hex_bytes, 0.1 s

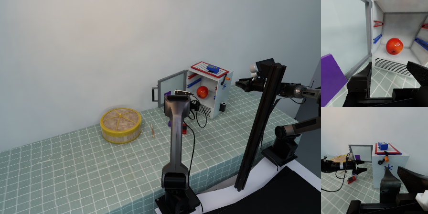R 411 574 1035, -72 19 67, 68 -1 74, 29. L 163 717 1081, 40 21 89, 91 -3 -40, 98. Camera 841, 0 58 82, 100 0 0

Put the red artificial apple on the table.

8008008008048067FAB2980A80882580280A807000
